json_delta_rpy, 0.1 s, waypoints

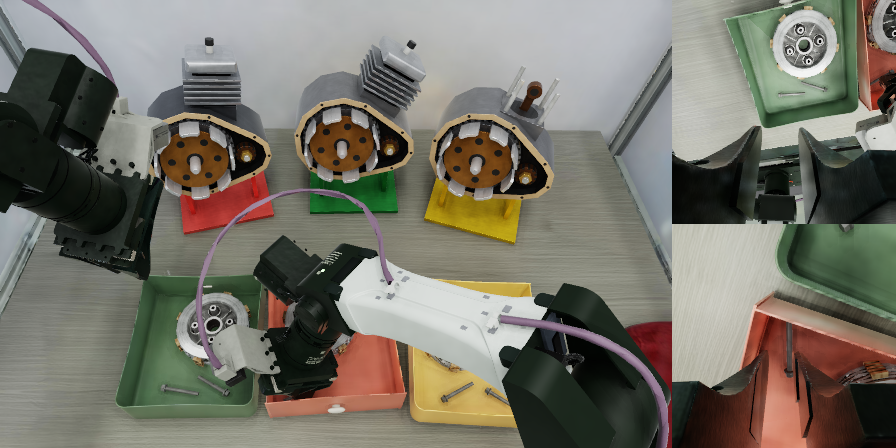R 220 55 43, -28 43 -86, 92 39 -10, 18. L 294 236 251, 37 -8 -93, -20 -98 0, 30. Camera 4 0 709, 60 1 -80, 2 -100 0

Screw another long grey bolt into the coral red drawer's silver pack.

{"right": {"position": {"x": 5.0, "y": -1.3, "z": -19.7}, "rotation": {"roll": 0.1, "pitch": 0.4, "yaw": 0.7}, "grip": 0.19}, "left": {"position": {"x": -0.7, "y": 0.2, "z": 0.0}, "rotation": {"roll": -0.3, "pitch": 0.0, "yaw": 0.1}, "grip": 0.33}}
